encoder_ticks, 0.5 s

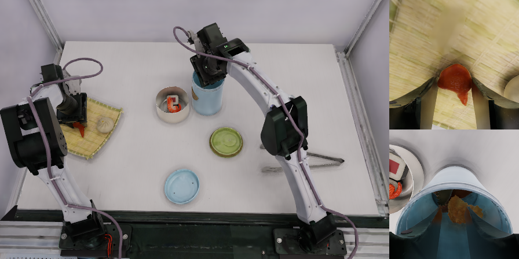R joints 32 140 138 -56 0 0, 485 -8 121, 46 28 -84, 52 -85 0, 28. L joints 18 111 73 -31 5 12, 379 429 28, 36 5 -93, 12 -99 0, 40. Camera -175 13 945, 50 2 -87, 2 -100 0
2407,3639,3614,1413,2049,2048,28,2257,3317,2880,1691,2100,2179,40

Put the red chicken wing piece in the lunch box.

2407,3633,3608,1418,2045,2049,27,2257,3317,2880,1691,2100,2179,34
